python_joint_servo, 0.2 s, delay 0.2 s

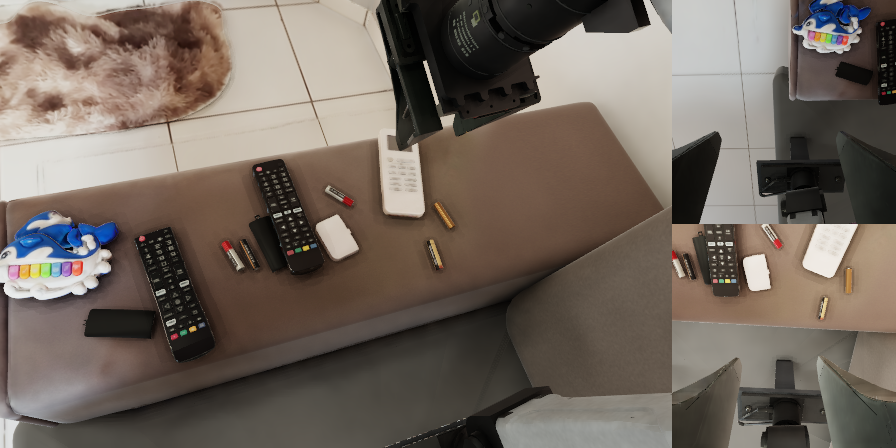R joints 6 85 97 -80 0 1, 282 -201 262, 39 3 -92, 8 -100 0, 56. L joints 10 86 111 -88 5 10, 275 272 316, 46 0 -89, -2 -100 -1, 87. Camera 68 5 578, 39 -26 -88, -30 -94 15
right.servo_j([0.100, 1.476, 1.696, -1.391, 0.006, 0.023])
right.gripper.move(0.056)
left.servo_j([0.179, 1.497, 1.939, -1.539, 0.085, 0.183])
left.gripper.move(0.087)

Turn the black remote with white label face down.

right.servo_j([0.302, 1.508, 1.580, -1.295, 0.063, 0.232])
